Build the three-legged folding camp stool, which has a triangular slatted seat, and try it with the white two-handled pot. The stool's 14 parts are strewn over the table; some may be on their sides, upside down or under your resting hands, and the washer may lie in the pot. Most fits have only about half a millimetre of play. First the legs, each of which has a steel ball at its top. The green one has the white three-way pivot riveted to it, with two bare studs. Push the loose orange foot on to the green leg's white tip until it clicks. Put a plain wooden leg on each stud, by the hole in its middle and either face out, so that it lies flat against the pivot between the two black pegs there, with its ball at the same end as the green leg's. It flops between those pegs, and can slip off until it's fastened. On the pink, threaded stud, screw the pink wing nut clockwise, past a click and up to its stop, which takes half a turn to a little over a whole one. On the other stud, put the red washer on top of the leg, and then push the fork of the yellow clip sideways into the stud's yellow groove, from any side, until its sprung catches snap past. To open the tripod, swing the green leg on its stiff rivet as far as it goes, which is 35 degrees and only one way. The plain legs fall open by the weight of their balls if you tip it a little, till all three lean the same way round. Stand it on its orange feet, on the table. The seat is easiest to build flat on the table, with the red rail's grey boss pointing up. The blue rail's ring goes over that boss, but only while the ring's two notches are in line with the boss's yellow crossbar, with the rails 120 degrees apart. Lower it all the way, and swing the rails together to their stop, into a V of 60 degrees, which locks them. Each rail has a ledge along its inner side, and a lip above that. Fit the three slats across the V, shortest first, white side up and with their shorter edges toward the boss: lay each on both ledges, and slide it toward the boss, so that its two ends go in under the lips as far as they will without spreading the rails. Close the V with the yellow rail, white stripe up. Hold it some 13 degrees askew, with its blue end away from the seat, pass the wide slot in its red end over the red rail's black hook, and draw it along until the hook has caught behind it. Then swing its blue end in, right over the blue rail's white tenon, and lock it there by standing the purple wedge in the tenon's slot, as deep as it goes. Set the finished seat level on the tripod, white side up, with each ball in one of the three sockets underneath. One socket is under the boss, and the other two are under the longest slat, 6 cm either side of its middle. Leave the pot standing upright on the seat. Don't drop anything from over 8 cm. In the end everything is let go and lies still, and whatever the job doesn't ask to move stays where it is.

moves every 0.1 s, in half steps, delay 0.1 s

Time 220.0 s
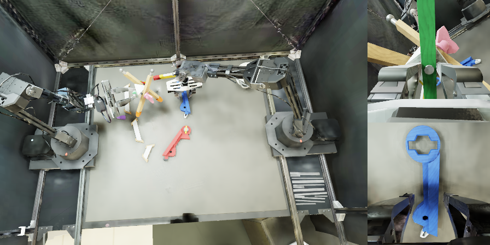C570 R496752373500600500401500484041 L447715361597500524481440578020

R506522496
R508522496
R508518494
R508510496
R508508496
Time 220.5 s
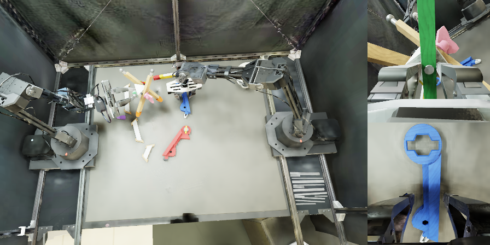C570 R496754373500600500401500483041 L447715361597500524481440578020

R508508496
R508508496
R508508496
R506504498
hold
hold
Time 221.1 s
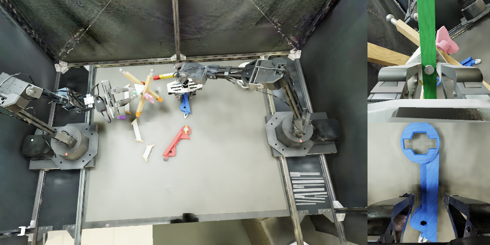C570 R496755373500600499401500483041 L447715361597500524481440578020

hold
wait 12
R500500500502500500460
R500500500502500500460
R492472506502500506473
R479442509503500510478
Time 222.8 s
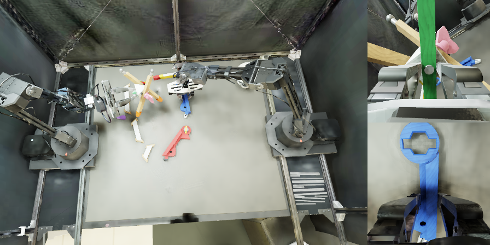C570 R497756373501600500401501483023 L447715361597500524481440578020

R481442509505500510478
R482430499505496510478
R487428487504490508490
R496442464502476506490
R505462446502466504490
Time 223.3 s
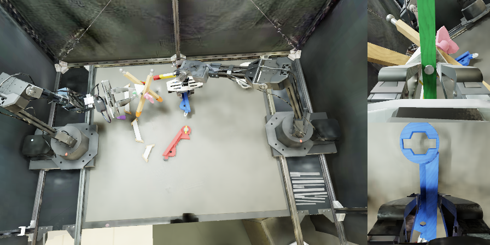C570 R496748371499600500402499480023 L447715361597500524481440578020

R510476438502460502490
R506478438502458502490
R505478448502458504490
R505478454504458506490
R506478460504458506490
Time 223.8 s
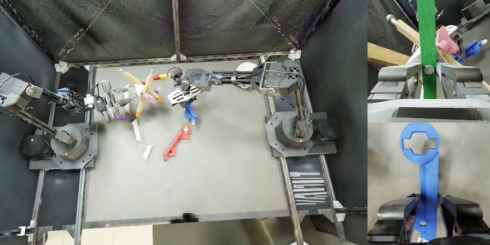C570 R498746359500600500413500450023 L447715361597500524481440578020

R508480462502458504490
R510480463502458504490 L509494521502500498490
R514482463502458504490 L520490541506502498490
R514482463504462504490 L537490558504504500490
R514482465502464506490 L550494565502506502490
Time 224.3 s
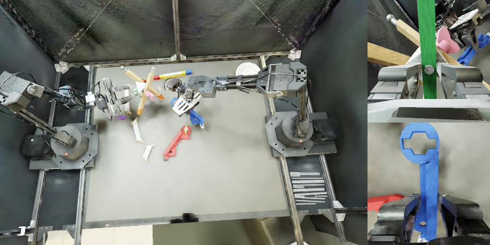C570 R501745351499600500434500425023 L449714365597500523481439577020

R512484471502472506490 L549498553
R514486475502474504490 L560500542502510500490
R516486471502472504490 L570500538502512500490
R516486473502472504490 L574498536500514500490
R518488471502472504490 L578498529500514500490
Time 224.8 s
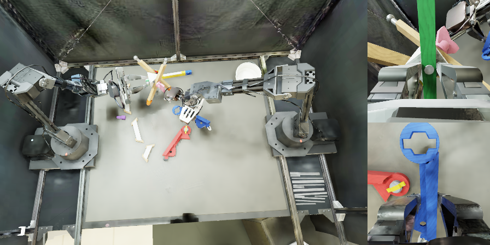C570 R505745345498600500453499412023 L461715375598501517487439578020

R520488471502472504490 L583498523502514500490
R522488473502472504490 L585498517502516500490
R524490475502472504490 L587498511502516500490
R526490475502470504490 L588496507502514500490
R525490477502472504490 L588496505502514500490
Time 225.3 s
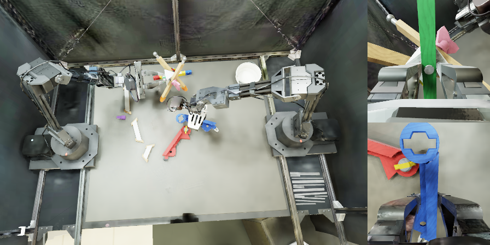C570 R511744339497600500474500403023 L477717379600503507496439579020

R523502479500474502490 L590494501502514500490
R523516483500478498490 L590492501502512498490
R525524485500480498490 L588492497502512498490
R517520489500488500490 L588492497502510498490
R508514492500492500490 L590490497502510496490
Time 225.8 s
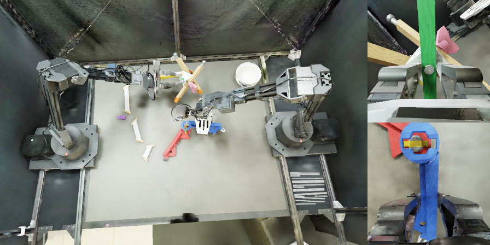C570 R516747336499600500491500400023 L495719379600505497505440580020

R502510496 L588488495502510496490
R502508496 L588488495504510496490
R500504498 L584488497504508496490
L572486498504506494490
R500504498 L556492499502504494490
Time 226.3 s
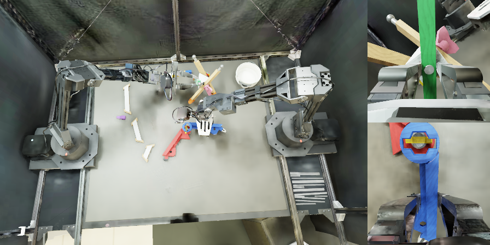C570 R517749335498600500494500400023 L512723378599505490511440579020

R500504498 L542498501502502494490
R500504498 L530492502502500494490
R500504498 L518492501
R500504498 L510490501502500496490
L506492498
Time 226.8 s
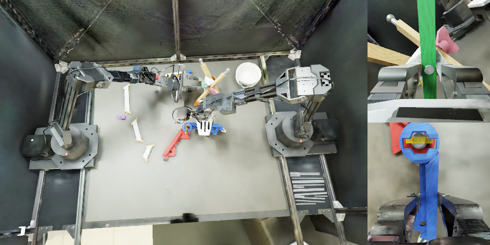C570 R517749335498600500494500400023 L517728377599505489512441579020

L506492498
L506492498
L504496498500500498490
L504498498
L504502496
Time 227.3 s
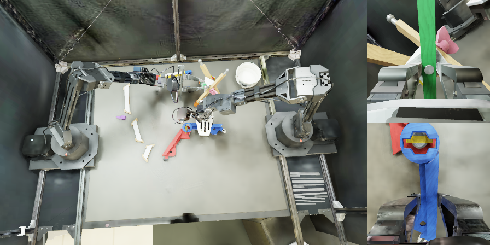C570 R517749335498600500494500400023 L517728377599504489511441580020

L504508496
L506506496
L506504496
L506504496
L506502498
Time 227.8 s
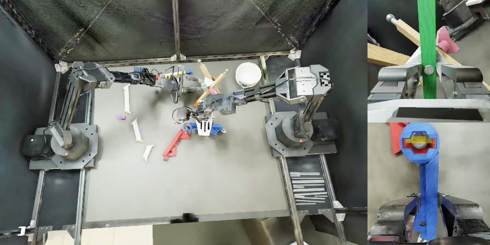C570 R517749335498600500494500400023 L517729377599503488511441580020

L506502496
L506502496
L506502496
L506502496
L506502496
L506502496
L506502496
R500504500 L506502496502500502528
R500510500 L506502496502500502528
R500520500502498500490 L500484500504500498522
R502526498 L494458502506500494500
R502524498 L468460504504500494500
R502520498 L445462509504500494500
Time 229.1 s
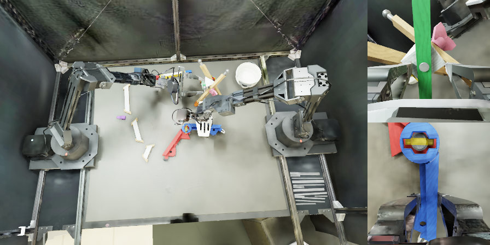C570 R516752335497600501495501400023 L517730376599505488512440579046

R498512500 L427468520502498496500
R496508500 L418470531502494496500
R494504500 L445464549498486500493
R492500500 L474462561494480502493
R492500500 L500460568488472505495
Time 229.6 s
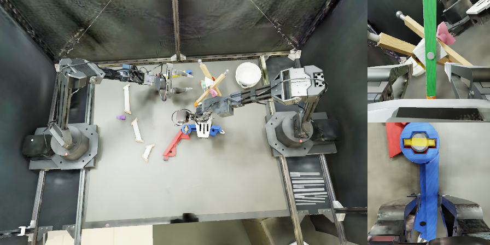C570 R516754335498600501495501400023 L505728381600506492510441580042

R494498500 L514460571481466509500
R494498500 L514458565477466509500
R494498500 L513460549475468509500
R494498500 L506462530476470507500
R496498498 L501464520476472507500
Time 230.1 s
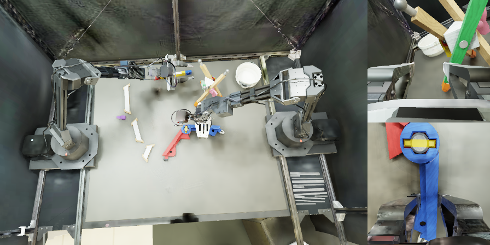C570 R516754335498600501495501400023 L506727393598517514495457590039

R498502500 L494468508474474506500
R498506500500502498490 L484478499471474508500
R498510500500502496490 L477482489469474508500
R500512500 L475482480469474508500
R500506500 L472486470469474508500
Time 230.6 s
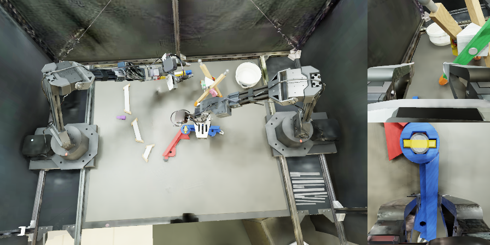C570 R515755335500600501495501400023 L503726394591531528479477595039

L470488466469476510500
L464490460467476510500
L461494456469476510500
L457496451469476508500
L455496447469476508500
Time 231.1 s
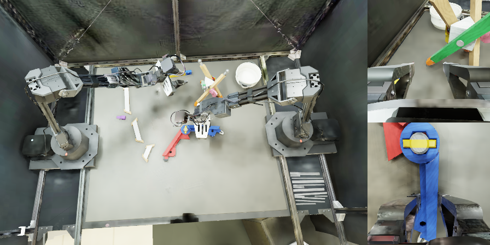C570 R515755335500600501495501400023 L496728385581548535462498592039

L451496443467476510500
L452498439467476510500
L448500437469476510500
L448502435469478510500
L463498456480484507500
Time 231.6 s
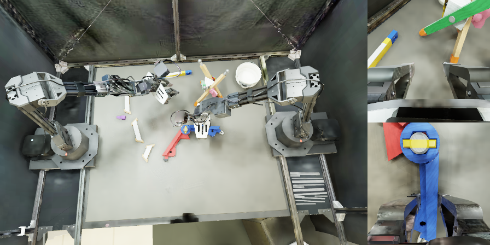C570 R515755335500600501495501400023 L485729372569564535444516581039

L465500456480484507500
L457502447477482509500
L467502456482486507500
L465502452483488509500
L459504445477484511500
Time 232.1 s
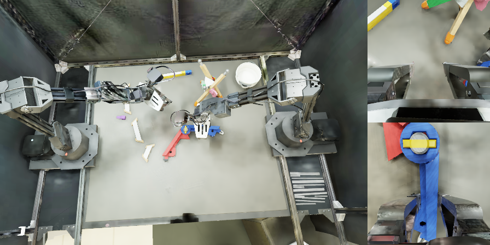C570 R515755335500600501495501400023 L477731361560574531433525570039

L465502452481488509500
L465506448481488511500
L462510440477486513500
L467508444481488513500
L466510440481488515500
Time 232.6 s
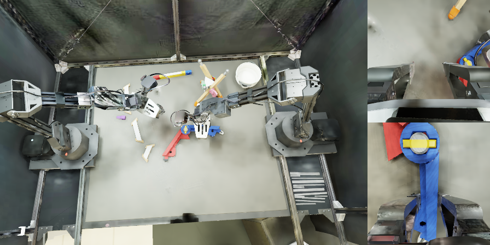C570 R515755335500600501495501400023 L469732349550583524423529557039

L464512436479488517500
L470512440481490515500
L470518438481492519500
L468524434481492523500
L474522440485492523500
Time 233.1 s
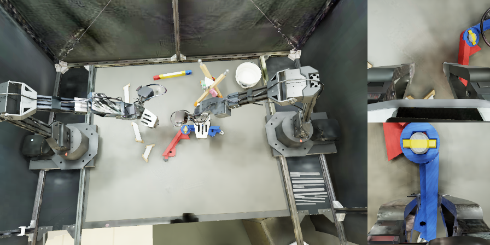C570 R515755335500600501495501400023 L462735335537592514415527545039

L480526439486494525500
L482528437486494527500
L486526441488494525500
L491520447491494521500
L495518456493496520500
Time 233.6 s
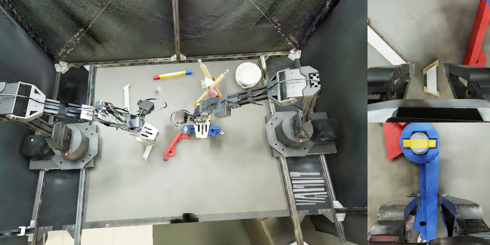C570 R515755335500600501495501400023 L456741321518598505408514538039

L496514462493498518500
L500512470495498514500
L499510476497498512500
L501508484498498508500
L501506486498498506500
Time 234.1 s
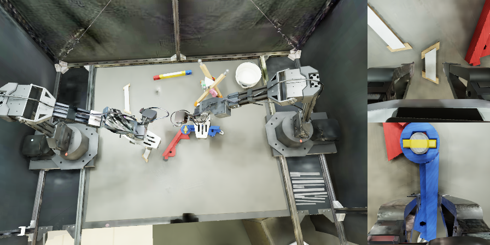C570 R515755335500600501495501400023 L455744313506600501407505536039

L503504490500498506500
L503504488500498506500
L503506488500500506500
L503506490500500506500
L502504492
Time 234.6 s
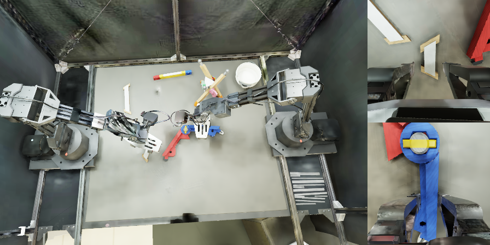C570 R515755335500600501495501400023 L455745310502600500406502535039

L504502496
L504500498
hold
L504500502
L504500502
L504500502
hold
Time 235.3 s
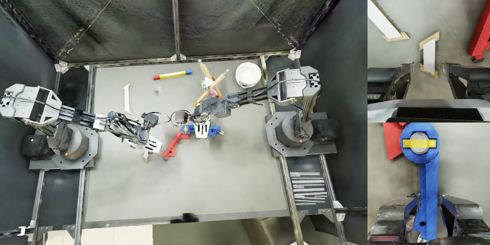C570 R515755335500600501495501400023 L455746309501600500406501535039

hold
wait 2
R500502498500500498514 L500510500
R500502498500500498512 L500520500498498502500
R496488500500500502509 L500536500
R494472500500500506500 L498548502
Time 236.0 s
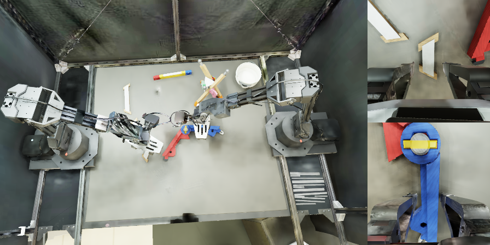C570 R515756334501600501495501400033 L455748309500600500406500534039

R492470494498508506500 L496548502
R491468483498516506500 L492540504
R493476476498526504500 L492524504
R492478471498534504500 L492512504
R494490472498538500500 L492506504
